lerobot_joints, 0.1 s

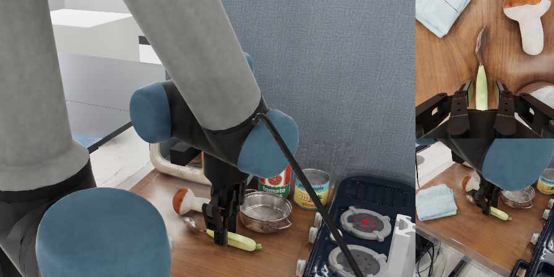R joints -204 -92 150 -148 -90 -111, 320 5 26, 0 -1 -100, 100 -4 0, 34. Camera -267 -222 479, 83 37 -41, 41 -91 0
{"j1.pos": -203.6, "j2.pos": -92.1, "j3.pos": 150.3, "j4.pos": -148.3, "j5.pos": -90.1, "j6.pos": -111.3, "grip.pos": 40}

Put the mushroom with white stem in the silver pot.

{"j1.pos": -204.2, "j2.pos": -94.6, "j3.pos": 151.0, "j4.pos": -146.5, "j5.pos": -90.1, "j6.pos": -111.8, "grip.pos": 40}
